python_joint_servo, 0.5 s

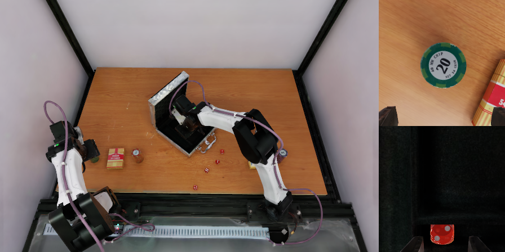R joints 45 124 90 -36 -1 -4, 346 41 39, 23 26 -94, 75 -66 0, 26. L joints 32 56 39 -49 1 3, 194 419 117, 36 19 -91, 48 -88 1, 58. Camera -175 4 934, 52 1 -85, 1 -100 -1
right.servo_j([0.791, 2.164, 1.575, -0.622, -0.025, -0.072])
right.gripper.move(0.026)
left.servo_j([0.557, 0.981, 0.685, -0.850, 0.020, 0.044])
left.gripper.move(0.058)

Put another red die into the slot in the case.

right.servo_j([0.840, 1.801, 1.191, -0.580, -0.022, -0.049])
right.gripper.move(0.027)
left.gripper.move(0.059)
